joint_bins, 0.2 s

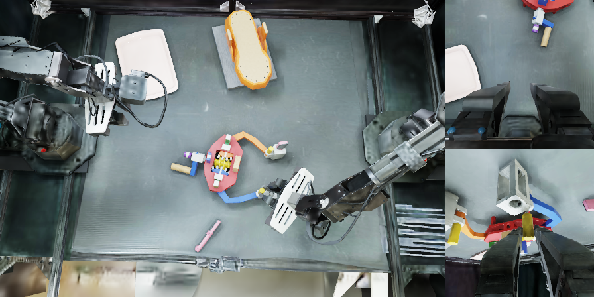R joints 36 7 26 -39 49 -88, -145 -83 83, 25 45 -86, -85 52 2, 12. L joints -1 -38 38 1 69 -2, 2 240 199, 0 -32 -95, -100 0 0, 25. Camera -284 22 937, 28 0 -96, 2 -100 1

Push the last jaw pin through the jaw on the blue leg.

127 129 129 129 127 128 0 128 128 128 128 128 128 92
